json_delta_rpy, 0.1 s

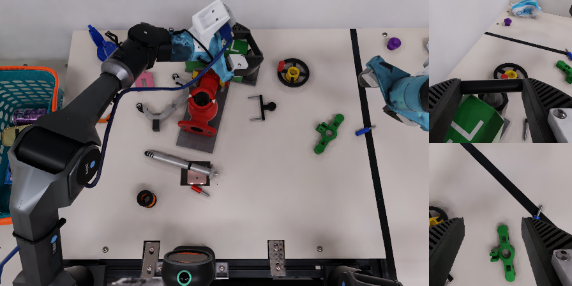R 379 -354 135, 43 -7 -90, -67 -69 -27, 59. L 498 -91 132, 27 -87 -41, -94 -32 6, 64. Camera 106 -15 709, 28 1 -96, 0 -100 -1

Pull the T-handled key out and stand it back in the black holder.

{"right": {"position": {"x": 11.2, "y": -9.2, "z": -5.0}, "rotation": {"roll": -2.3, "pitch": 0.4, "yaw": -1.2}, "grip": 0.62}, "left": {"position": {"x": -2.3, "y": 1.0, "z": 1.9}, "rotation": {"roll": 0.0, "pitch": 0.8, "yaw": 0.0}, "grip": 0.56}}
